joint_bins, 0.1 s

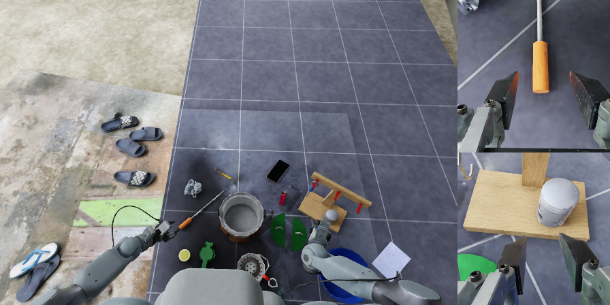R joints -38 23 -51 100 91 16 53, 400 -455 147, 59 -39 -71, -42 -90 14, 32. L joints 65 -30 14 -86 -34 1 15, 384 271 94, 51 -47 -72, -71 -70 -5, 48. Camera 73 -28 1434, 49 3 -87, 4 -100 -1

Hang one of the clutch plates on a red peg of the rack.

129 130 124 137 125 117 131 75 128 128 128 128 128 128 128 121
